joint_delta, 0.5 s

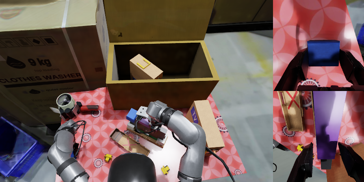R joints -127 -37 109 16 92 72 33, 293 -82 156, -1 -1 -100, 87 -50 0, 48. L joints -96 64 -132 34 97 -64 42, 202 335 23, -33 8 -94, 24 97 0, 52. Camera 3 0 899, 55 1 -83, 0 -100 0

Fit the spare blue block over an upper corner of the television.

R429488525509443511619501 L405540496429492437488459
